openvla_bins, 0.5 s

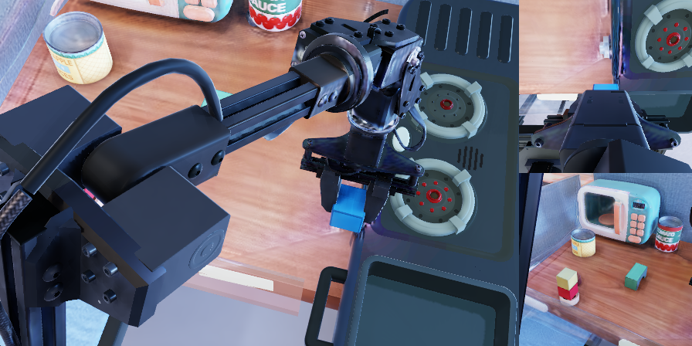R 82 23 575, -7 70 71, 96 24 -14, 29. Camera 611, 0 -49 -87

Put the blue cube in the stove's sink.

168 165 107 125 126 127 0
